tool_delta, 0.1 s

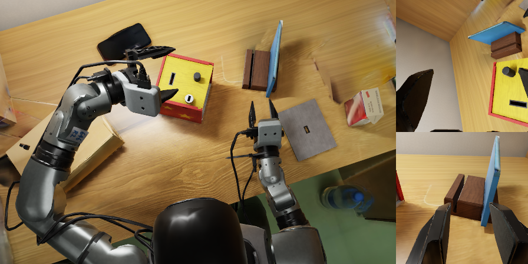R 150 874 234, -8 10 99, 99 -7 9, 34. L -51 685 249, 83 36 43, 2 75 -66, 81. Camera 942, 0 98 19, 100 0 0

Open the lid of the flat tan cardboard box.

R520481498522496495501 L500500500500500500501
